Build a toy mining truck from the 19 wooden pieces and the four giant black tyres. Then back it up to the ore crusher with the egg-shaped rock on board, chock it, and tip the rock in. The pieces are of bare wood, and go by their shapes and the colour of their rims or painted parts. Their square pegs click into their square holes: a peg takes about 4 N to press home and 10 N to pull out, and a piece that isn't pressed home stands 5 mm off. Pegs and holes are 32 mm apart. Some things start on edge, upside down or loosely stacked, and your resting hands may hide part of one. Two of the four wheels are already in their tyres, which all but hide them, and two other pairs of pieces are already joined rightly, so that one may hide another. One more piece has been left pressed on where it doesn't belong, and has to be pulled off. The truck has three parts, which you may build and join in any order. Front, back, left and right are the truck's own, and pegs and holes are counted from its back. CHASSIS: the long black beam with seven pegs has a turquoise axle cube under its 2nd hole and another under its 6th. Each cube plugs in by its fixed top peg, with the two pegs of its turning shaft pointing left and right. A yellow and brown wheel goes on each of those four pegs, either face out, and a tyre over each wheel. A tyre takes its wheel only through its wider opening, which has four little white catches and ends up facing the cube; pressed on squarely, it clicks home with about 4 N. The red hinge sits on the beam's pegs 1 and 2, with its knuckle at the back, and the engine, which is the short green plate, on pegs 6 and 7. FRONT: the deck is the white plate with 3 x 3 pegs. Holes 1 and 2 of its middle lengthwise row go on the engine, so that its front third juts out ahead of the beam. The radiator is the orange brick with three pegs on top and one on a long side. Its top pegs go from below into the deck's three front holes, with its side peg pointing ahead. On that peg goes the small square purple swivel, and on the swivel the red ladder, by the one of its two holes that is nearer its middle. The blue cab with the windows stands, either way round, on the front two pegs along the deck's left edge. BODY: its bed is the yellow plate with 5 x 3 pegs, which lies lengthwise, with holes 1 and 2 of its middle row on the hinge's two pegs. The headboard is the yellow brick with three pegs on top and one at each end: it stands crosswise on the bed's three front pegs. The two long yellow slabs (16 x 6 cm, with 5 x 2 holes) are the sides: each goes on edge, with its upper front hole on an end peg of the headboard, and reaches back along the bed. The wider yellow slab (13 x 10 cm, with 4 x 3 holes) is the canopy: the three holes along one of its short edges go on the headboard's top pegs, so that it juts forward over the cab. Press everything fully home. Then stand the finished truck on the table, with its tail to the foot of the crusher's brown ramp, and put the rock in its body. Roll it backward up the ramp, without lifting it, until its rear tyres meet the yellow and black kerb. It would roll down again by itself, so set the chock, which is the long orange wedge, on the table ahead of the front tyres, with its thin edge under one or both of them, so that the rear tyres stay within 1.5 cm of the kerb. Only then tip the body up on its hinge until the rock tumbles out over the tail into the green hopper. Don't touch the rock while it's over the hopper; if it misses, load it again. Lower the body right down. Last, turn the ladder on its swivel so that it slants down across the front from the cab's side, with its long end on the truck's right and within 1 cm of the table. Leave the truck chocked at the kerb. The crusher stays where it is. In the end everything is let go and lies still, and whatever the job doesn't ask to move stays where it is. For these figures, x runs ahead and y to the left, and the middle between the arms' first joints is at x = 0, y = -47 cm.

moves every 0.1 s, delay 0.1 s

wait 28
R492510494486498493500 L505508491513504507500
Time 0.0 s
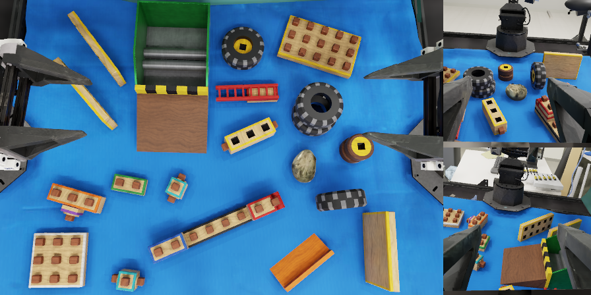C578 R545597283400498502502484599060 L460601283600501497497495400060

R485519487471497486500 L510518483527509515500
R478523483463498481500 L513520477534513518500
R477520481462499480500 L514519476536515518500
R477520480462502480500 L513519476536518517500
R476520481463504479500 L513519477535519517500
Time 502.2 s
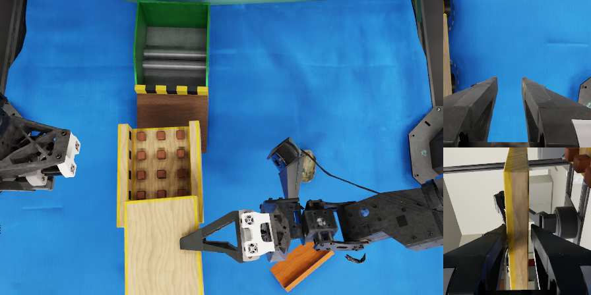C578 R489620245400502494502600497015 L441620262500595469400499495018

R495513496501501507490 L494509498501502504500
R498502495501499505490 L493509498501502505500
R500494495501499504490 L493509497501502505500
R500488494500499504490 L494509498501502505500
R500488496500499504490 L494509498501502504500
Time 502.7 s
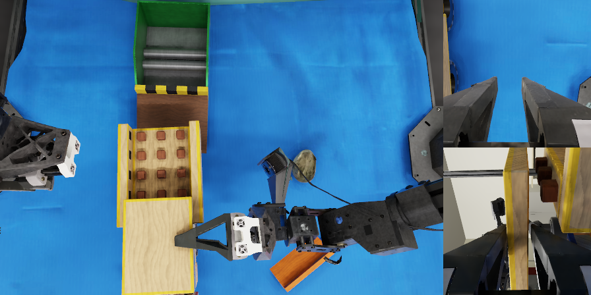C578 R488626245400499495499600499015 L440620262500595469400499495018

R500488495500499504490 L494508498501502504500
R500487495500499504490 L493510497501502505500
R500488496500499504490 L494509497501502504500
R500489496500499504490 L494509497501502504500
R500488496501499504490 L494508497501502504500
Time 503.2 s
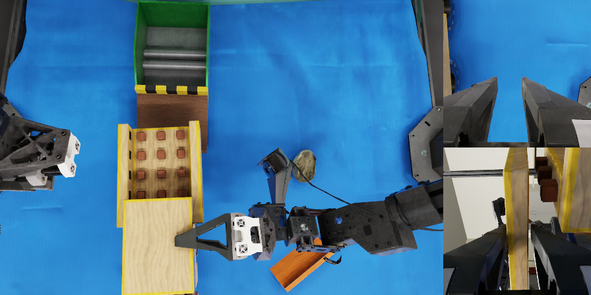C578 R488626245400498495498600498015 L441620262501595469400499495018

R500488496501499503490 L494508498501502504500
R500489496501499503490 L494509498501502505500
R500488497501499503490 L493510498501502505500
R500488496501499503490 L493509498501502505500
R500487496500499504490 L494509497501502505500
R500486496500500504490 L494509498501502504500
R500488497501500503490 L494508498501502504500
R500487496501499504490 L494508498501502504500
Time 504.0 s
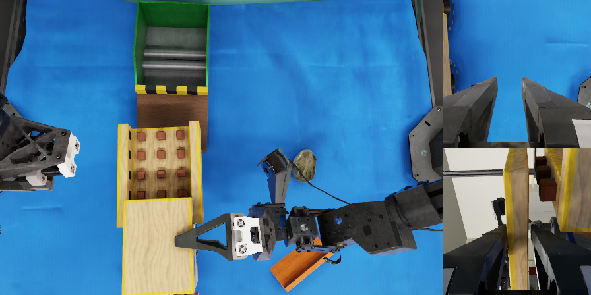C578 R488626245400499496499600498015 L441620262500595469400499495018

R500488496501499503490 L494509498501502504500
R500488496501499504490 L494508498501502504500
R500488495501499504490 L494509498501502505500
R500487496501499504490 L493509498501502505500
R500487496501499504490 L495508498501502504500
R500487496501499504490 L494509498501502504500
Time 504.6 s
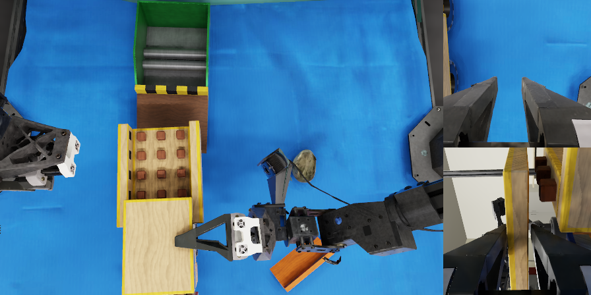C578 R488626245400498495498600498015 L441620262500595469400499495018

R500487496500499504490 L494509497500502504500
R500488496500499503490 L493510497501502505500
R500488496501499503490 L494509498501502504500
R500487496501499504490 L493509497501502505500
R500486497500500504490 L494509498501502504500
R500486497500500504490 L493509498501502505500
R500487497501499504490 L493509497501502505500
R500487496501499504490 L494508498501502504500
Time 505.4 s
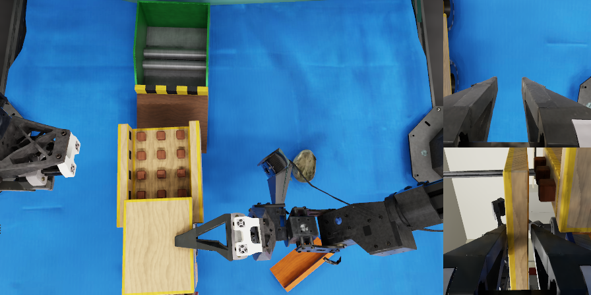C578 R488626245400498495498600498015 L441620262500595469400499495018

R500487497501499504490 L494508497501502504500
R500488496500499503490 L494509498501502504500
R500488497500499503490 L494508498501502504500
R500488497500500504490 L494509497501502504500
R500486497500500504490 L494508498501502504500
R500487496501499504490 L494509498501502504500
R500487497501499503490 L494509498501502505500
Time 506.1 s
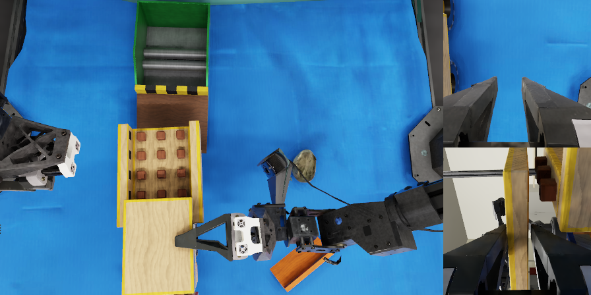C578 R488626245400498495498600498015 L441620262500595469400499495018

R500488497501499503490 L493509497501502505500
R500487496501499504490 L494509498501502505500
R499487497501500504490 L494509497501502504500
R500487497501500504490 L493510497501502505500
R500487497501499503490 L494508498501502504500
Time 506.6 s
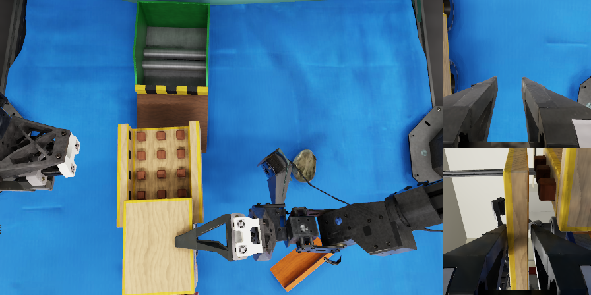C578 R488626245400498495499600498015 L441620262500595469400499495018

R500486496501499504490 L494509498501502505500
R500486495500499504490 L494508498501502504500
R500487497500499504490 L494509498501502504500
R500486496500499504490 L494508498501502504500
R498487495501499505490 L494508498501502504500
R498488493501499505490 L494509498501502504500
R498487494501499505490 L493509498501502504500
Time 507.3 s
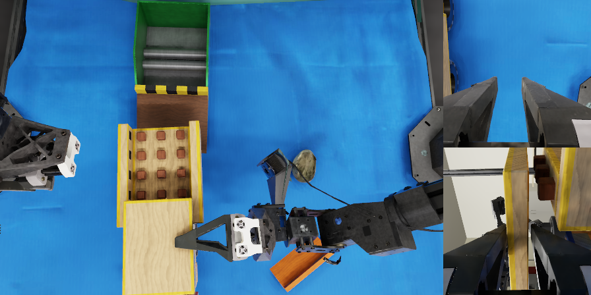C578 R488627244400498495499600499015 L441620262500595469400499495018

R498487494501499505490 L494509498501502504500
R498485494501499505490 L494508498501502504500
R498483494500499505490 L494509497501502505500
R499484494500499504490 L494509498501502505500
R498484494500499504490 L494509498501502504500
R498483495500499505490 L494509498501502504500
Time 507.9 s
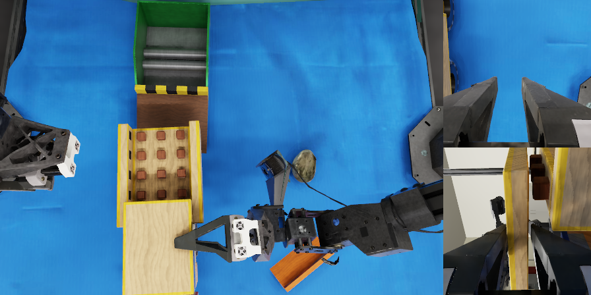C578 R487628244400498495498600499015 L440620262500595469400499495018

R499483495500499505490 L494509498501502505500
R499483494500499505490 L494509497501502505500
R499485495500499504490 L493509497501502505500
R498484496500499504490 L494509498501502504500
R499485495501499504490 L494508498501502504500
R499486495501499504490 L494509498501502504500
R499484495500499504490 L494509498501502505500
R499484496500500505490 L494509498501502505500
R498483495500499505490 L495508498501502504500
R499483495500499505490 L494509498501502505500
R498484495500499504490 L494509498501502505500
R498485496501499504490 L494509498501502504500
R498485496500499504490 L494508498501502504500
R499485495500499504490 L494509498501502504500
R499483495500499505490 L494509498501502504500
R499485496500500504490 L494509498501502505500
R498484496500499504490 L494509498501502504500
R498485496500499504490 L494509498501502504500
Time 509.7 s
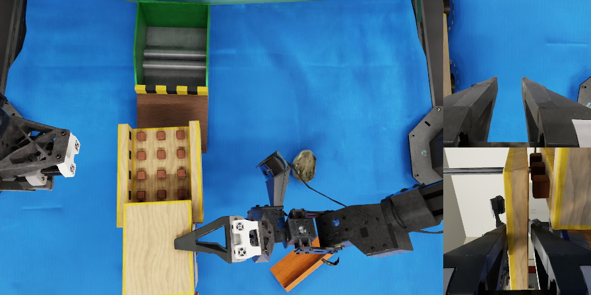C578 R487628244400498495498600499015 L440620262500595469400499495018

R499484494501499504490 L494509497501502504500
R499484495500499505490 L494509498501502505500
R499484496500500504490 L493509497501502505500
R499483497500499506490 L493509497501502505500
R499482498500499507490 L494509498501502505500
R499481498500499507490 L495509498501502504500
R499486499501499505490 L494509498501502504500
R499491499501499503490 L494509498501502504500
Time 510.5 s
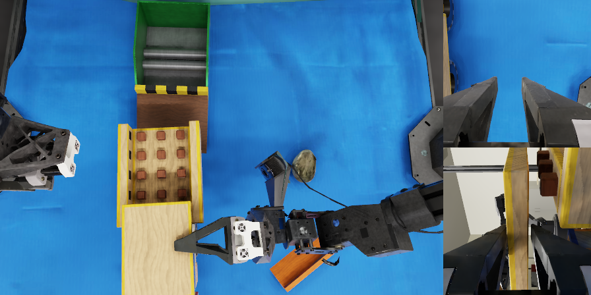C578 R488626243400495494495600499015 L440620262500595469400499495018

R499498499 L494509497501502505500
R499501499501500501490 L494509498501502505500
R499500500 L494509498501503505500
R498498501501500501490 L494509498501502504500
R499499499 L494508497501502504500
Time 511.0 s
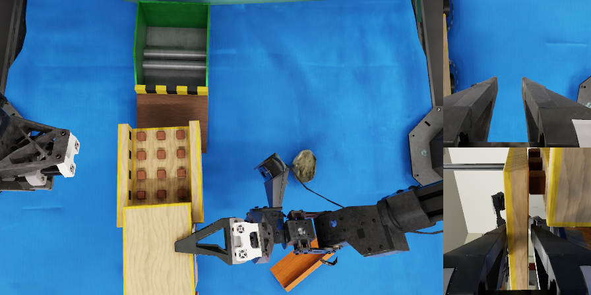C578 R487628243400496493496600500015 L440620262500595469400499495018

R498501499502500500490 L495509498501502504500
R498503500 L495509498501502504500
R498503500 L495509498501502504500
L494509498501502504500
L494508497501502504500
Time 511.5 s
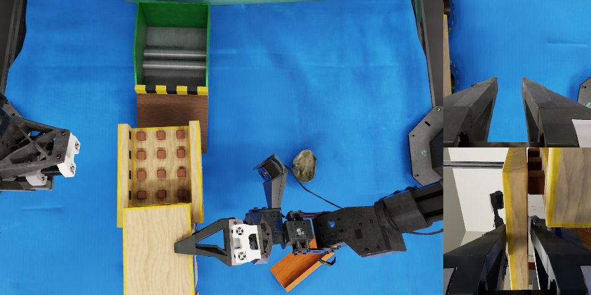C578 R487629243400496493496600502015 L441620262501595469400499495018

L495509498501502504500
L494509498501502504500
L494509498501502505500
L494508498501502504500
L495508498501502504500
L494509498501502505500
L495508498501502504500
L494509497501502504500
L494509498501502505500
L494509497501502504500
L494510498501502505500
L494509498501502505500
L494508498501502504500
L494509498501502504500
L495508498501502504500
L494509497501502505500
L494509498501502504500
L494509498501502505500
R500492500 L494509497501502505500
R499483500499501501490 L494508498501502504500
R500476498 L494509497501502504500
R500469498498500503490 L494509498501502505500
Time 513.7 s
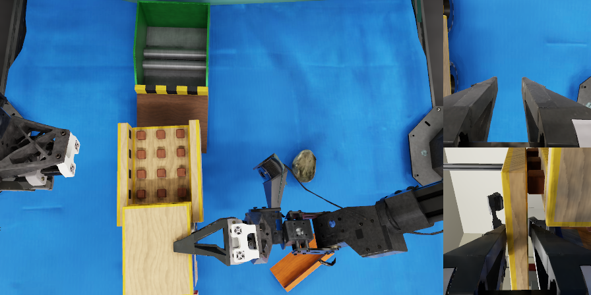C578 R487629243400499494499600501015 L440620262500595469400499495018

R499463496498500504490 L494508497500502505500
R500459496499500505490 L494509497501502505500
R500467496499499506490 L494509498501502505500
R501478496499499506490 L494509498501502505500
R501485496499499505490 L495509499501502504500
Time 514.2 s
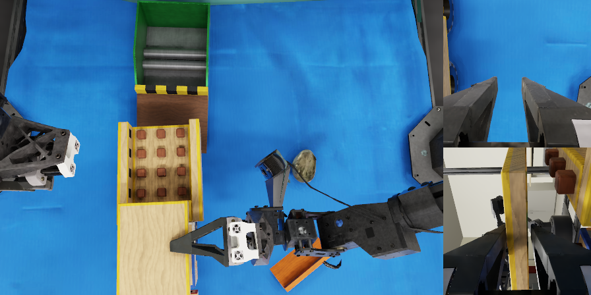C578 R486624243400499495500600500015 L440620262500595469400498495018

R501489496500499505490 L494508497501502504500
R501492496500499505490 L495508498501502504500
R501494496500499504490 L495509497501502504500
R502491496500499504490 L494509498501502504500
R501490496501499503490 L494509497501502504500
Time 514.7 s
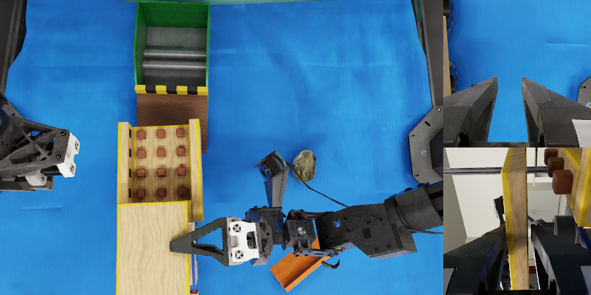C578 R486624243400498495498600499015 L440620262500595469400499495018

R502488496501499504490 L494509497501502505500
R501488496501499504490 L494509498501502505500
R501488497500499504490 L494509498501503504500
R501489498500499503490 L495508498500502504500
R502488496501499504490 L494509498501502504500
R501490497501499503490 L494509498501502504500
R502489497501500503490 L494509498501502505500
R501489498501500503490 L494509498501502505500
R502489497500499503490 L494509498501502505500
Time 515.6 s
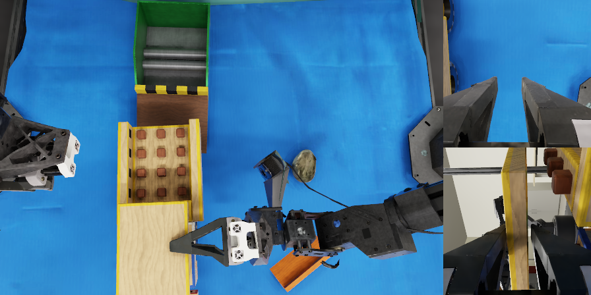C578 R486624243400498495498600499015 L440620262500595469400499495018

R502490496501499503490 L494509497501502504500
R502488496501499504490 L494509498501502504500
R502489495501499504490 L494509498501502505500
R501488496501499504490 L494509498501502505500
R502490496500499503490 L494509498501502504500
R502489496501499503490 L494509498501502504500
R501488496500499504490 L494509498501502504500
R501489497500499504490 L494509498501502504500
R501489496501499504490 L494508498501502504500
R502488496501499503490 L494509498501503505500
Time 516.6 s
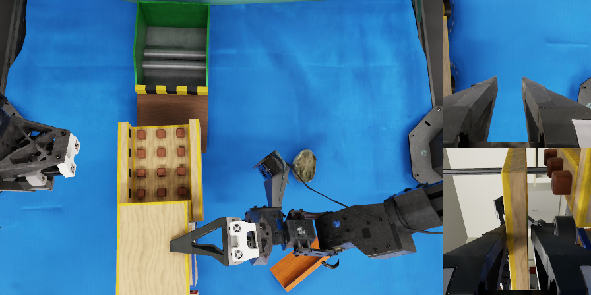C578 R486624243400498495498600499015 L441620262501595469400499495018

R502489496501499503490 L493508497501502505500
R502489496501499503490 L494509498501502504500
R501488496501499504490 L494509498501502504500
R501488497501499504490 L494509497501502505500
R502489498501499503490 L494509498501502505500
R502488496500499503490 L494509498501502504500
R502487496500499504490 L494509498501502504500
R502488497501499504490 L494509498501502504500
R502487497500499504490 L494509498501502504500
R503489499500499505490 L494508498501502504500
R504491500499498505490 L493509498501502505500
R505496501499499505490 L494509498501502505500
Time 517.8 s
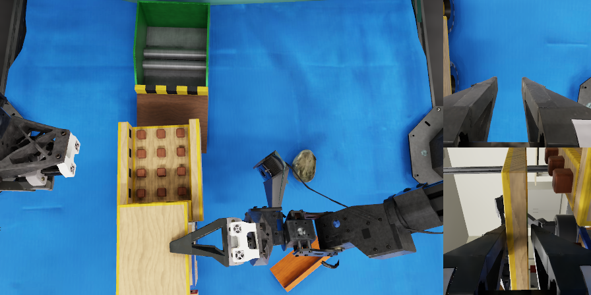C578 R487624243400496494496600498015 L441620262501595469400499495018

R504495502500499505490 L494509497501502505500
R503494501500499504490 L494509498501502504500
R502493501 L495508498501502504500
R502492499 L494508498501502504500
R502492500 L494509498501502504500
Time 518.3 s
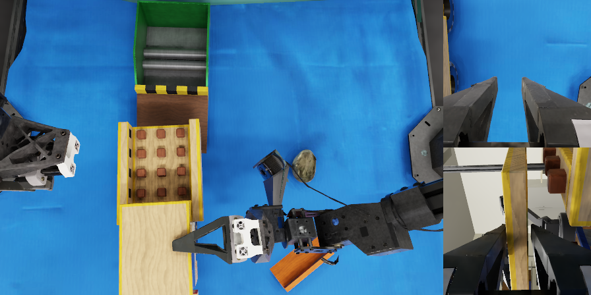C578 R487625243400494493495600497015 L440620262500595469400499495018

R503493499 L495509498501502504500
R502491500 L494509498501502505500
R503493499 L494508498501502504500
R502490500 L495509498501502504500
R502492499 L494509498501502504500
R502491499 L494509498501502505500
R503491499 L494509498501502504500
R502491499 L494509498501502505500
R502492500 L494508497501503504500
R502491500 L494509498501502505500
R502492500 L494508498501502504500
R502491499 L495509498501502504500
R502491500 L494509498501502505500
R502492500 L494509498501502505500
R503492499 L494509498501502504500
R502492500 L494509498501502504500
R502491499 L494509497501502504500
R502491499 L494509498501502505500
R502491501 L494509498501502505500
R502495500501500501490 L494509498501502505500
R501498501501501500490 L495508497501502504500
R501499502 L495508498501502504500
R502499501502501500490 L495509498501502504500
R502501501 L494509498501502504500
R502501501502500500490 L494509498501502505500
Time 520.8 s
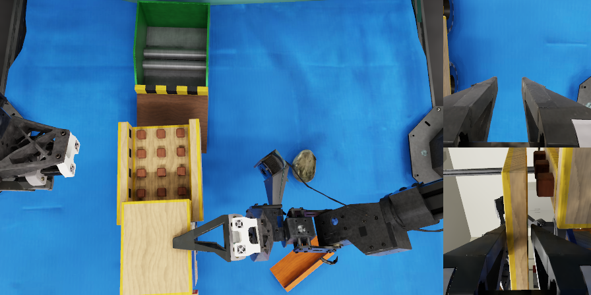C578 R487627244400497495498600497015 L440620262500595469400499495018

R502499501 L494509498501502504500
R502495501 L494509497501502504500
R502493500 L495508498501502504500
R502493500 L494509498501502505500
R502493500 L494509498501502505500
R502494500 L494508498501502504500
R502492500 L494509498501502504500
R501494500 L494509498501502505500
R502493501 L495508497501502504500
R502494501 L494508498501502504500
R502494499 L494509498501502505500
R502494501 L494508497501502505500
R502493500 L495509498501502504500
R501489499501500504490 L495509498501502504500
R500484501502500506490 L495509498501502504500
R501489500502500505490 L494509498501502504500
R501494500502500504490 L495508498501502504500
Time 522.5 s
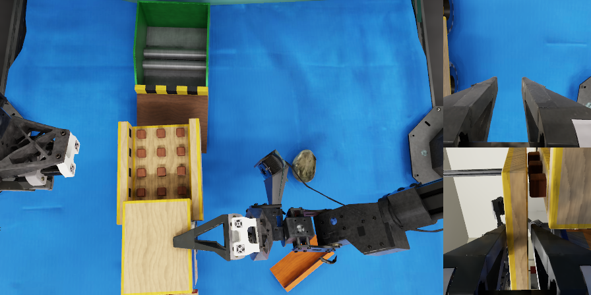C578 R487628245400497495497600498015 L440620262500595469400499495018

R500497500502500502490 L494509498501502505500
R501501499 L494509498501502504500
R501499498 L494509498501502504500
R500501498502500501490 L494509498501502505500
R500502498 L494509498501502505500
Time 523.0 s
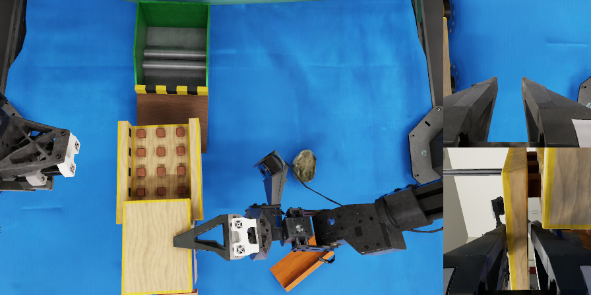C578 R487630244400497495497600499015 L440620262500595469400499495018

R500500499501500500490 L494509498501502505500
L494509497501502505500
R500499498 L494509498501502505500
L495509498501502504500
R500498498 L495509498501502504500
L494509497501502504500
R500498499 L494509498501502505500
L494509497501503505500
L494509497501502504500
L495509498501502504500
L495508498501502504500
L494509498501502505500
R500498500 L494509498501502505500
R500498498 L494509498501502504500
R500497498 L494509498501502504500
L495508498501502504500
R500498499 L494508498501502504500
L494509498501502504500
R500498499 L494508498501502504500
R500499500 L494509497501502505500
R500498499 L494508498501502504500
L494509498501502504500
L494509498501502505500
L494509497501502504500
L494508498501502504500
R500498499500499501514 L515507494505488508495
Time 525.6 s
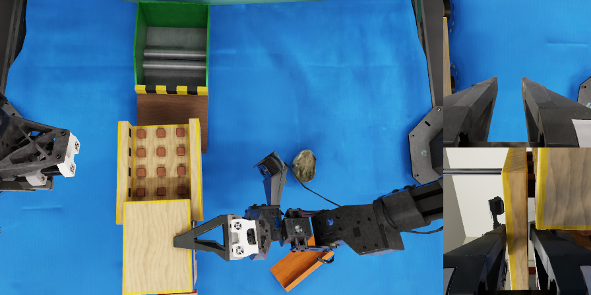C578 R487630244400497495497600500015 L441620262501595469400499495018

R500500500501500500512 L536506490510473512495
R510496500501500501508 L551502487513465512493
R521496500 L555502486514464510495
R529495501 L555501486514463508495
R532491498 L555501486514463507500
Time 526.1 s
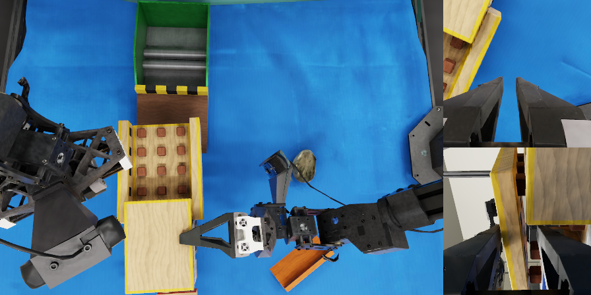C578 R492632246400499496499600500026 L464619258500599487424491435005

R523491496501498503500 L549507487513468505493
R512490496501498503500 L542513488511473503500
R506489497500499503500 L525523492508485502500
R505490498500499503500 L509530495504495502500
R504490497500499503500 L500528496
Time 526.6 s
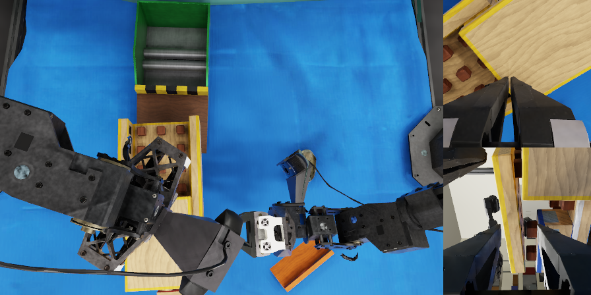C578 R496632246400500496500600501026 L479624255501600497449498414000

R504489497500499503500 L496527498502501502500
R504489496500499503500 L494519498503502502500
R504489496500498503500 L494513498503502503500
R504490497501499503500 L494511499502501503500
R504490496500499503500 L493512500503501503500
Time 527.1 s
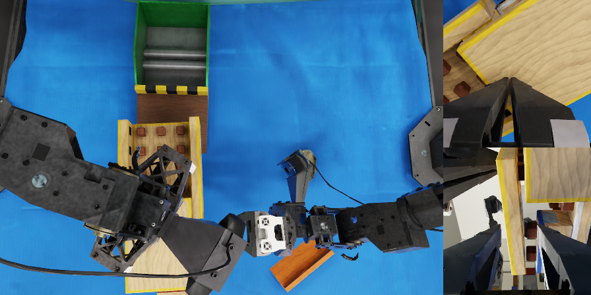C578 R496632246400500496500600501026 L479628254502600497448498414000

R503489497500499503500 L492512498503502504500
R504488496500499503500 L493511500503502504500
R504489496500498503500 L493510500502501503500
R503489496501498503500 L493511499502501504500
R504490496501499503500 L493511499502502504500
R503490498500499503500 L493511500503501504500
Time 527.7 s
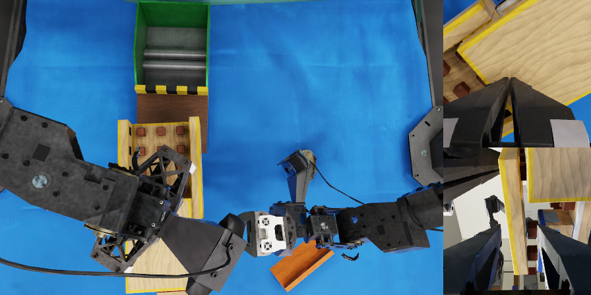C578 R496632246400499496499600500026 L479628254502600496449498414000

R503490496500499503500 L493511500503501504500
R503489496500499503500 L493511499503501504500
R504491497 L492511499503501504500
R504490496501499503500 L493511498502502504500
R503490497501499503500 L493511499502502504500
R504490496501498503500 L493511500502501504500
R504490495501498503500 L494510500503502503500
R504490496500499503500 L493511499503502504500
R504490497500499503500 L492517500503501503500
R503490497500499503500 L490524499502501504500
R504490496501499503500 L489529500502502504500
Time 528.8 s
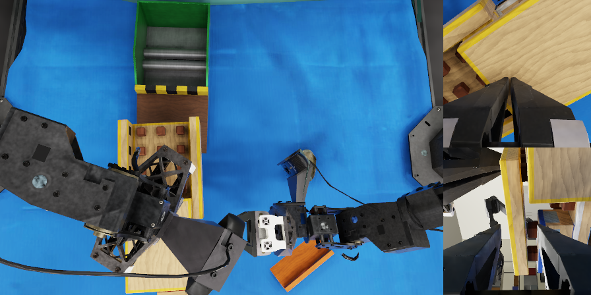C578 R496632246400499496499600500026 L479629254504600496449499414000

R503490496500499503500 L487534501503502505500
R504490496501498503500 L488529501503502505500
R503491496501499503500 L488527501504502507500
R503491496500499503500 L488528501504502508500
R504490496500498503500 L488527500504502508500
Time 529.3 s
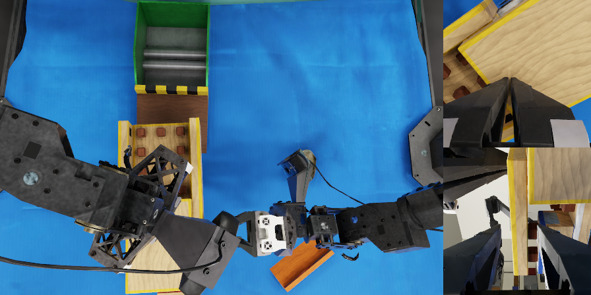C578 R496632246400499496499600500026 L479629254507600495449499414000

R504490495501498503500 L490521501504501508500
R503490496501498503500 L491513500504501508500
R503491497 L493506499504502508500
R504491496 L493500499503502507500
R504491497 L495503499503501506500
R503491498 L496502498502501504500
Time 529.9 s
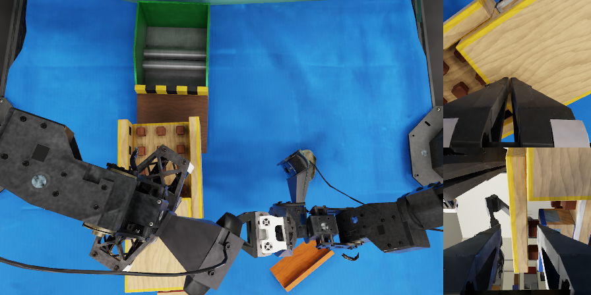C578 R496632245400499495499600500026 L478629254501600497449498414000

R503491499 L497503498
R503491497 L497504498
R503490498 L497504498
R503490497 L497504498
R503491497 L497504497
R503491498 L497503497
R503490497 L497504498
R503491497 L497504498
R503491497 L497503498
R504491497 L497504498
R503491497 L497504498
R503492497 L497504498
R503491498 L497503498
R503491498 L497504498
R503491497 L497503497
R503491498 L497503498
R504491497 L497504498
R503491499 L498503498
R502492498 L497505498
R503492497 L497504498
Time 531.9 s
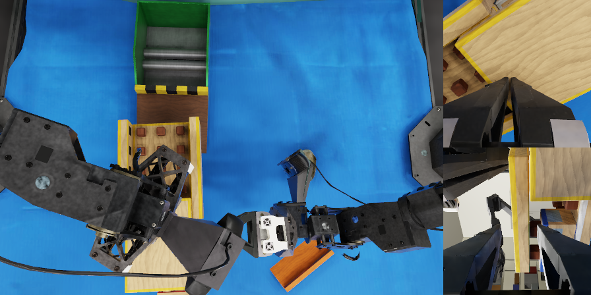C578 R496631245400498495498600501026 L478629254500600498449498414000

R502493497 L497504498
R503492497 L497503498
R503494497 L498504499
R502492497 L497504498
R502492497 L497504498
R502493497 L497503498
R503493498 L498504498
R502494497 L497503499
R502497498 L497504497
R502499498 L497505498
R501498497 L497504499
R501497497 L498503498
R502499498 L497504498
R501498499 L497504498
R501498499 L497503498
R501498498 L497504498
R501499497 L497504498
R501498498 L497503498
R501499498 L498494499
R501497498 L499486499501501501500
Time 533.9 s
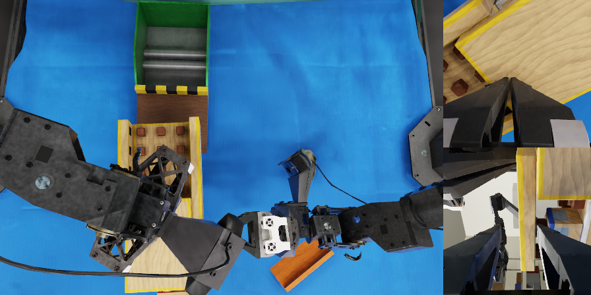C578 R497630245400497495497600501026 L478627254500600498449498414000

R501498498 L500479501
L500476502500500500500
L498485502
R501498499 L498492501
R501498498 L498495500
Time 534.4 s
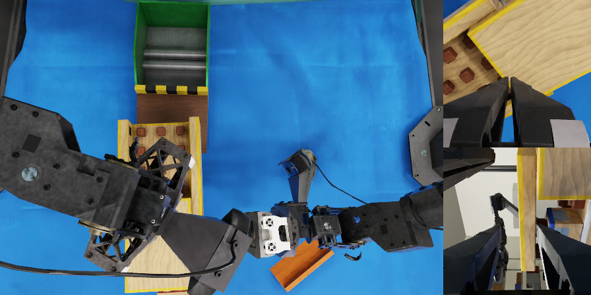C578 R497630245400497495497600501026 L479622255500600497450497414000

L498497499
L497496500
L497498500
L497498500
L498497499
L497498499
L497498500
L497497499
L497499499
L497498500
L497498500
L498498500
L498498499
R517508512498497486506 L487498479501508500500
R533515522497493472506 L477497459502514500500
R543519533496494464510 L469497442502520500500
